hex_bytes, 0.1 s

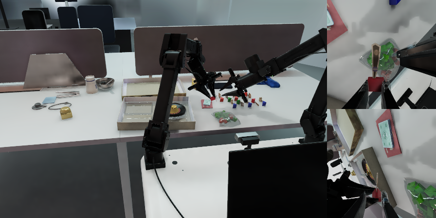R 277 454 984, -78 57 24, 46 80 -39, 24. L 224 465 968, 50 82 -28, 74 -57 -35, 20. Camera 559, 0 48 88, 100 0 0

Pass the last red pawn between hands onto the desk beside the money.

80480D8147FD80580FB86800806807800800800E9D
